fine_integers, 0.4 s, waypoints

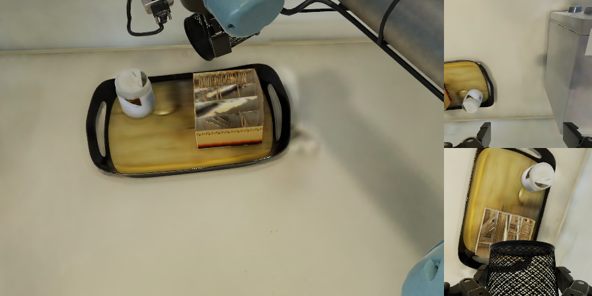R 575 37 316, 32 -7 -95, 90 32 28, 85. L 372 464 424, 48 0 -88, 0 100 0, 88. Camera 0 0 855, 53 3 -85, 1 -100 -2
57525,3677,31567,16576,22960,1918,8512,37179,46400,42443,28,26449,9,8757

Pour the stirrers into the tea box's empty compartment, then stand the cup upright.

57516,3521,31960,16371,22810,1540,4567,37179,46399,42443,29,26449,10,8760
